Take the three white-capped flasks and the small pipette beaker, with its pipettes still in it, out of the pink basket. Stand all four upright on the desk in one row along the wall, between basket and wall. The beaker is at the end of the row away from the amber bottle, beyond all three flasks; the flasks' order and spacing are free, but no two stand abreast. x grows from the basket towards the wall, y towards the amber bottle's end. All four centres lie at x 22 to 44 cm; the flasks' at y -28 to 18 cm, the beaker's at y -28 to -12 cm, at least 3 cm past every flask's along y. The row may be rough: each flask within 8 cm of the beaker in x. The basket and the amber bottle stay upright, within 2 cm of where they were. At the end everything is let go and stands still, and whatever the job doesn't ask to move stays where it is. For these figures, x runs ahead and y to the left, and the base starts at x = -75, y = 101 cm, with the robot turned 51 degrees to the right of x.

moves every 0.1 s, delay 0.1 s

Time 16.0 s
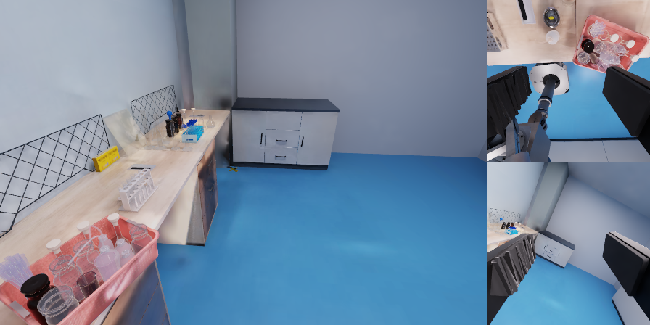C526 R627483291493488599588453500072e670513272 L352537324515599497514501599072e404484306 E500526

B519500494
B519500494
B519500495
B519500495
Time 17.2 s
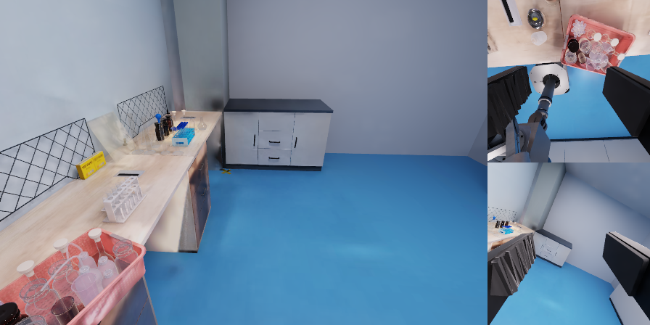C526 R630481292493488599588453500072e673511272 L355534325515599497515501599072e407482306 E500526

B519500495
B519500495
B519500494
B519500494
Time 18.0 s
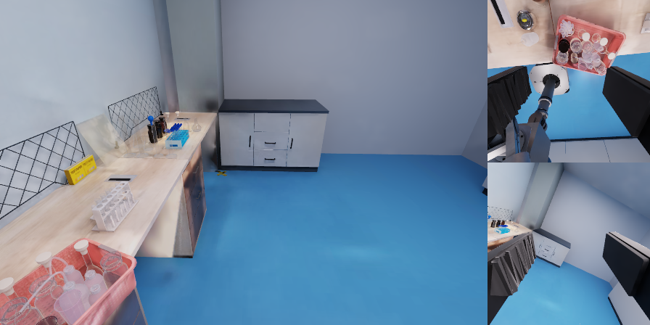C527 R629483290494488599588453499072e671513270 L354537326515599497516501599072e406484307 E500526

B519500495
B519500494
B519500494
B519500494
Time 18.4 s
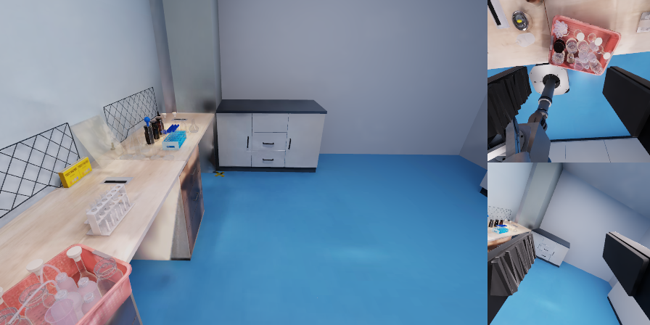C527 R630480290494488599588453500072e672509270 L355533326515599497515501599072e407480306 E500526

B520500494
B520500495
B520500495
B519500495
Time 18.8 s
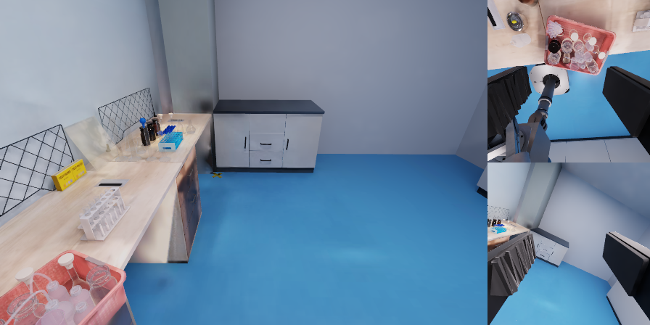C526 R626484289494488599588453499072e669513269 L351537325515599497516501599072e403484306 E500526

B519500495
B519500494
B519500494
B519500494
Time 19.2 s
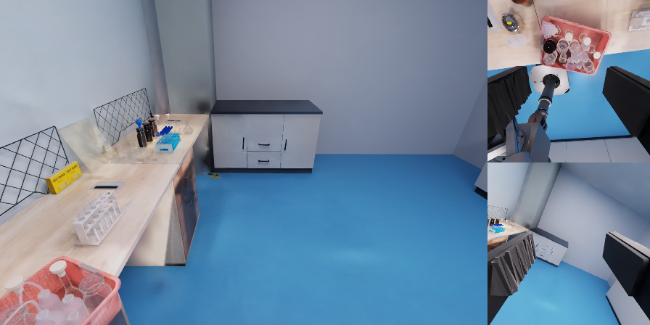C526 R628483290493488599588453500072e671512270 L352536323515599497515501599072e404483305 E500526

B519500495
B519500495
B519500495
B515500496
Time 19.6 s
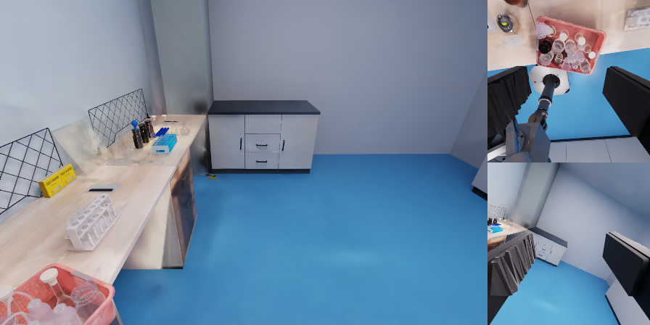C526 R627481289495488599588453499072e670510268 L353534326515599497516501599072e404481305 E500526

B510500497
hold
hold
hold
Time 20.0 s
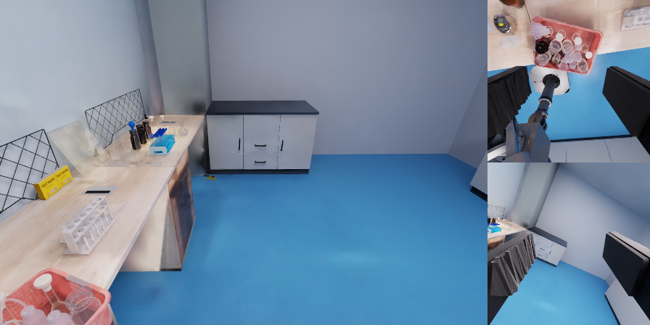C526 R628481285496488599588453498072e670511264 L354535326515599496517501598072e405482306 E502528

hold
E775543
E775543
E732518
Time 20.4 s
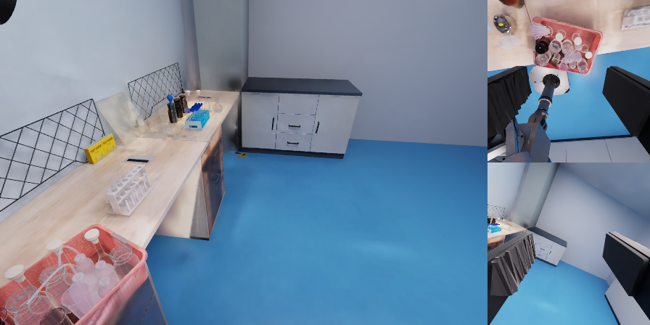C532 R634480265511488599587453485072e672509238 L369533346514599494532501595072e417480318 E520532

E662501
E591500
E526500
hold
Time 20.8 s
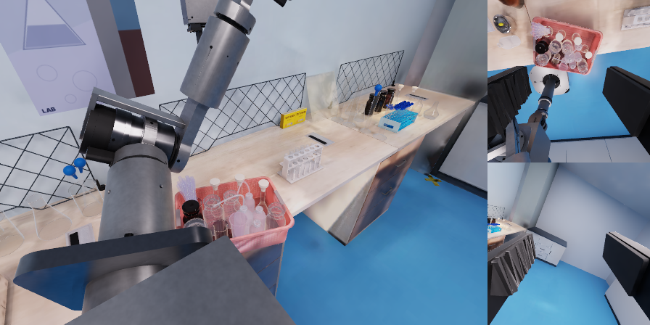C535 R613479158577488562551453428072e621509111 L482532402506599486589501545072e496479349 E555535

hold
L501503502e501500499
L503510506501500499500e501501500
L506521511e502502502
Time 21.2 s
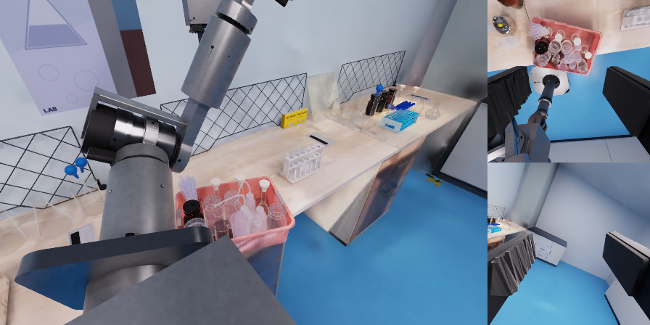C535 R612479157578488562551453428072e621509111 L483536405507599487590500544072e497480350 E555535

L510531515501500498500e502502504
L512541517501500498500e502503505
L514549516501500498500e503504506
L516555514e504505507
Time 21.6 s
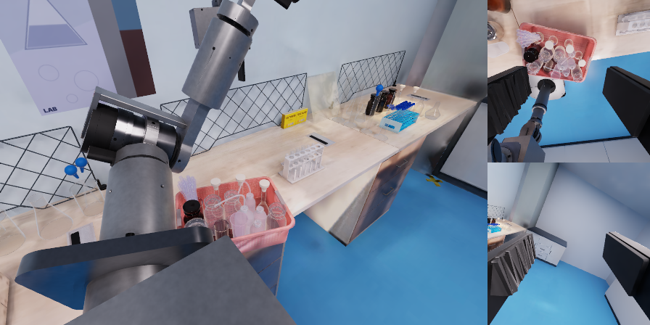C535 R612479157578488562551453428072e621509111 L489554412510599489590496544072e498481352 E555535

L516560511501499499500e504506508
L514563506e505506508
L512564499500499500500e504506509
L511564494500499501500e504506508
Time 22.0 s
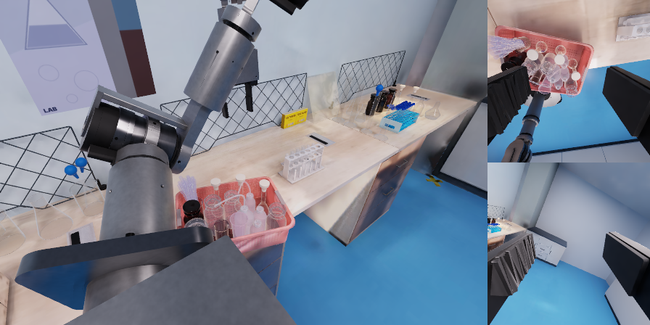C535 R612479157578488562551453428072e620509111 L494578415510599492589495545072e500483355 E555535

L508562489500499502500e505507508
L504557484500500503500e505507508
L500551481500500503500e505506507
L498544481500500503500e504506506
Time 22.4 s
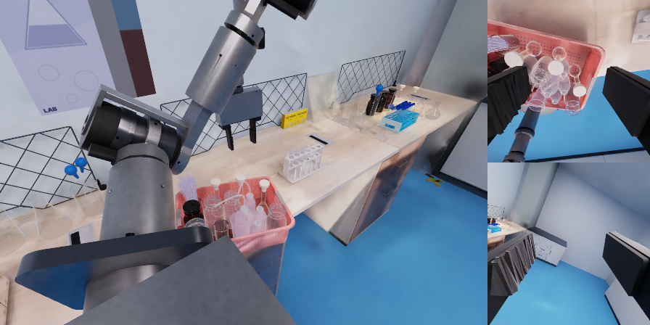C535 R612479157578488562551453428072e620509111 L495602410507600493589497546072e501486358 E555535

L497536481500500503500e503505505
L497528484501501503500e503504504
L497520487e502503503
L498512492e501502502
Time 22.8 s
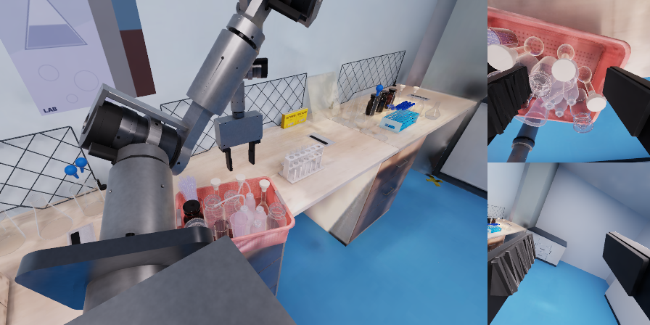C535 R612479157578488562551453428072e620509111 L494615404503600494589500545072e502488360 E555535

L499504497e501501501
hold
hold
hold
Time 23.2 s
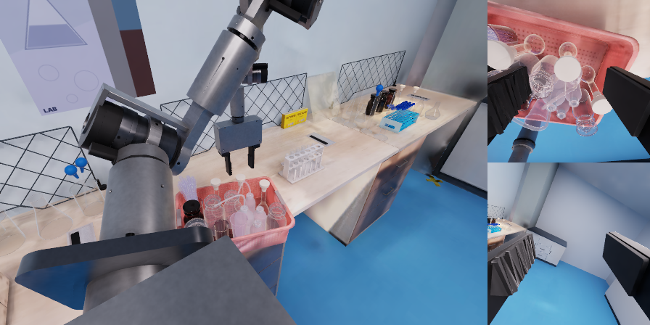C535 R612479157578488562551453428072e620509111 L494616403503600494589500545072e503489361 E555535

hold
L500506500500500501495
L500512500500500501495
L500514499500500500493
L500514499500500500493
L500514498500500500493
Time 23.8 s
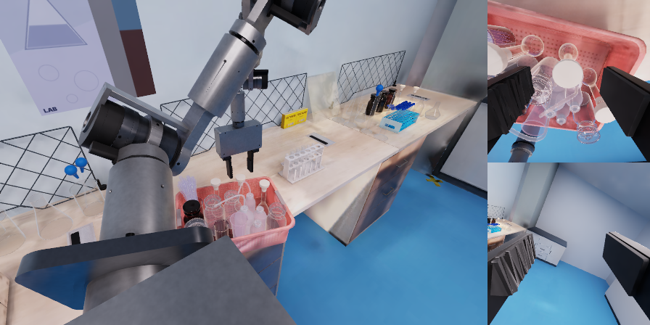C535 R612479157578488562551453428072e620509111 L494622403502600495589501545063e504492364 E555535

L500515499500500500493
L501515499499500500495e507512507
L500514499e508512506
L499509500
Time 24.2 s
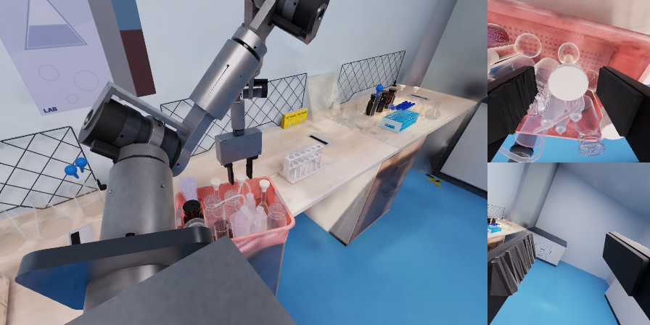C535 R612479157578488562551453428072e620509111 L494628403502600494589501545058e506495367 E555535

L500503500500500500495
L500500500500500500495
L500500500500500500493
L500500500500500500493
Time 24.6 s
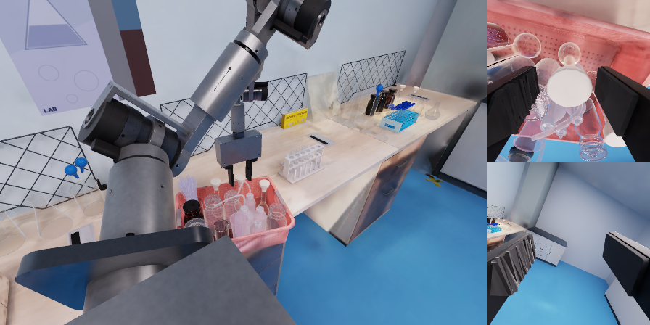C535 R612479157578488562551453428072e620509111 L494628403502600494589501545052e506496367 E555535

L500500500500500500493
L500500500500500500493
L500500500500500500493
L500500500500500500493
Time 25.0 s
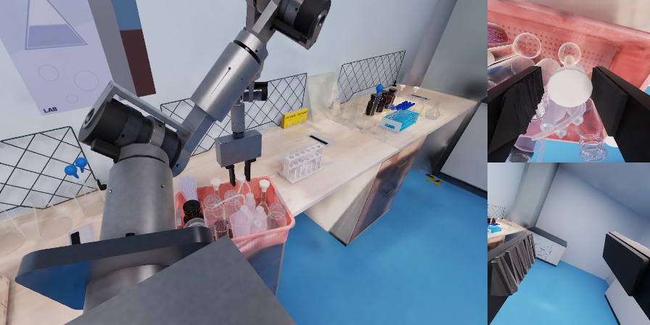C535 R612479157578488562551453428072e620509111 L494628403502600494589501545043e506496367 E555535

L500500500500500500493
L501500500500500500493
L501500500500500500493
L500500500500500500493
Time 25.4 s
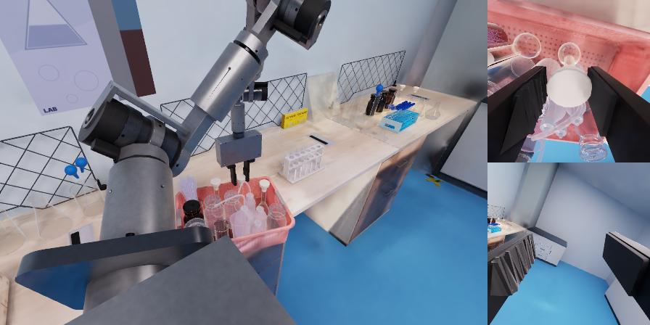C535 R612479157578488562551453428072e620509111 L494628403502600494589501545035e506496367 E555535

L500500500500500500493
L500500500500500500493
L500499500500500500493
L500499500500500500493
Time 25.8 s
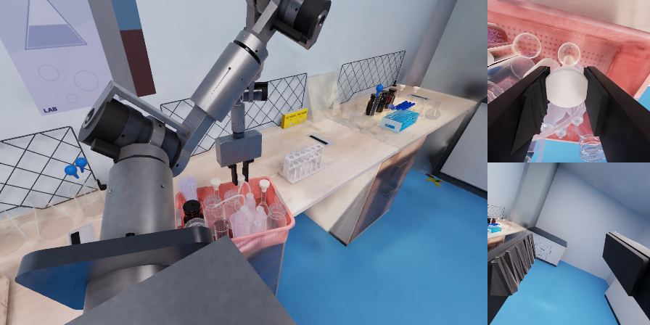C535 R612479157578488562551453428072e620509111 L494628403502600494589501545030e506496367 E555535

L500500500500500500495
L500500500500500500506
L500494500
L500488500
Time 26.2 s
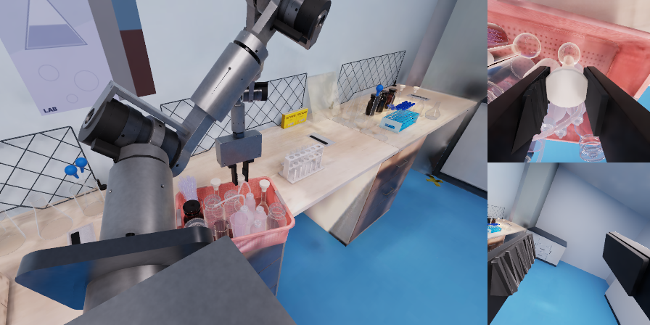C535 R612479157578488562551453428072e620509111 L494628403502600493589501546030e506495366 E555535

L501486500
L501485500
L500485501
L500486501e505497488
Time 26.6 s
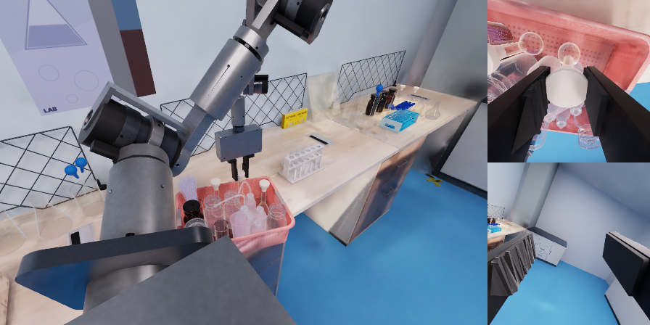C535 R612479157578488562551453428072e620509111 L494621402502600493589501545030e507493362 E555535

L500487501e506498488
L500487501
L500486500
L500485501
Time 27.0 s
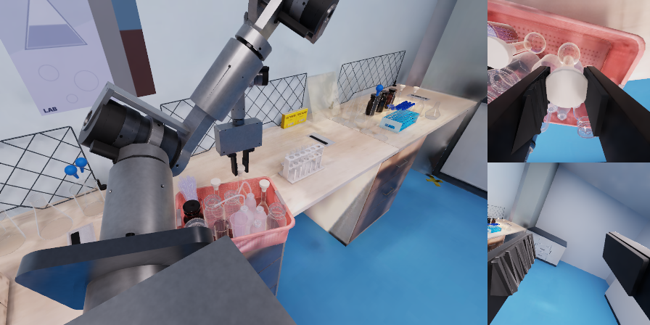C535 R612479157578488562551453428072e620509111 L494616402502600493589501546030e507491359 E555535

L500485501
L500486501
L500486501
L500487500e505500490
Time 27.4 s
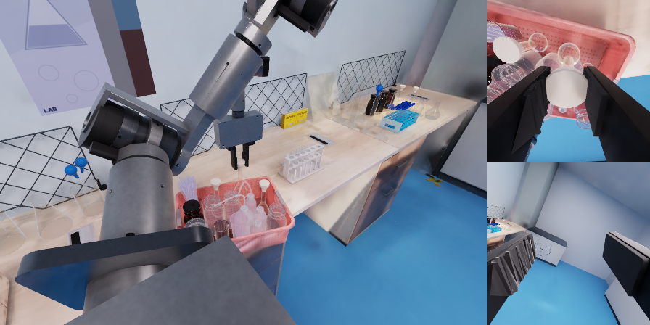C535 R612479157578488562551453428072e620509111 L494609402502600493589501545030e507489355 E555535

L501487500e506500489
L500486501
L500486501
L500485501
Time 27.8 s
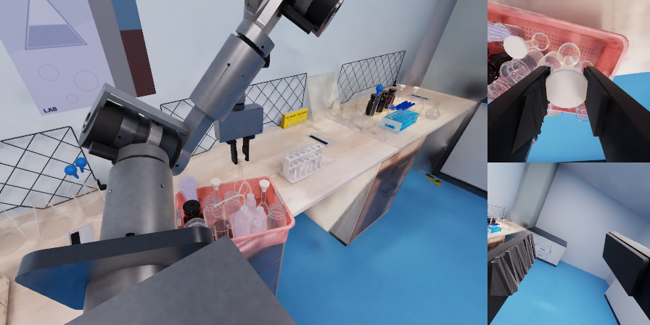C535 R612479157578488562551453428072e620509111 L494604402502600493589501546030e507488352 E555535

L500485501
L500486501
L500487500e503500492
L500493500e504502494
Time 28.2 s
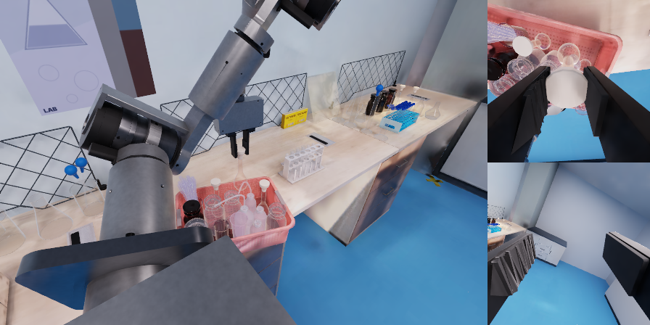C535 R612479157578488562551453428072e620509111 L494598402502600493589501545030e507486349 E555535

L500498501
hold
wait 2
L499500504e497499504
L496500513500501499500e492499514
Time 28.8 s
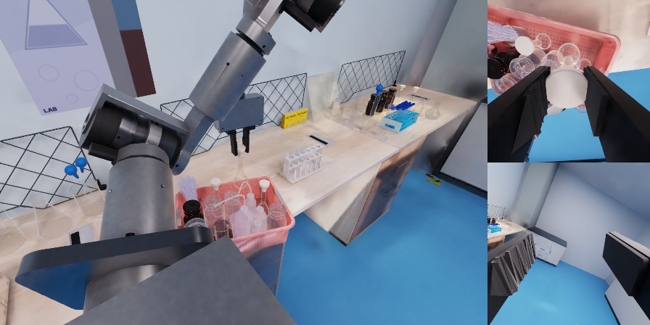C535 R612479157578488562551453428072e620509111 L494598404502600493589501545030e506487352 E555535

L491501525499502498500e485500528
L485502537e477502540
L478505546499501498500e470505547
L469508551e463510552
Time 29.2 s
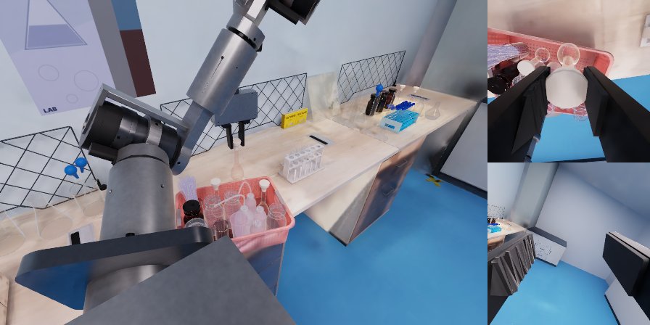C535 R612479157578488562551453428072e620509111 L488599418504600493590499543030e498488364 E555535

L459512553e459515552
L453517551e457519549
L448520545501499500500e456522543
L448521537501498501500e459523535
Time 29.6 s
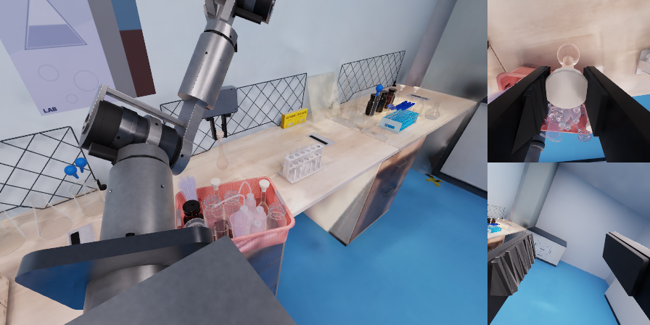C535 R612479157578488562551453428072e620509111 L466606442504600493590499543030e480496385 E555535

L452519529500498501500e465523528
L461516520500498501500e473519520
L476510510e484511510
L491504503e494504503
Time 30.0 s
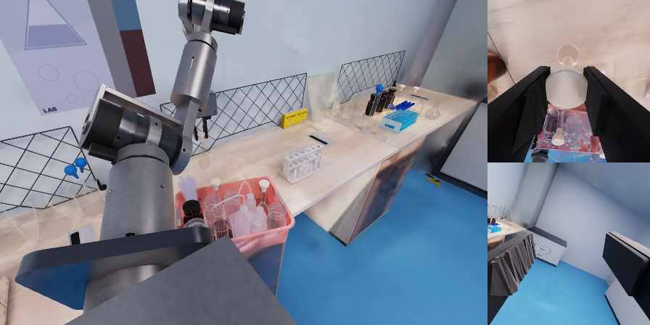C535 R612479157578488562551453428072e620509111 L452611449503600493589500545030e470502393 E555535

hold
hold
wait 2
L501506500
L501512500
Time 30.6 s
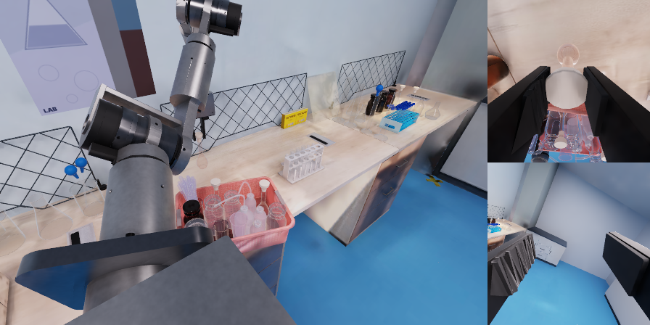C535 R612479157578488562551453428072e620509111 L453612450503600494589500545030e469504395 E555535

L501514500
L500514499
L500514499
L500514499
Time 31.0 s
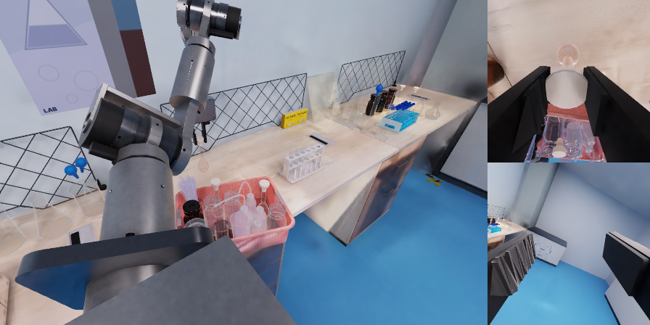C535 R612479157578488562551453428072e620509111 L453618449503600494589500545030e468505396 E555535

L500509499
L500510500
L500513500
L500514499
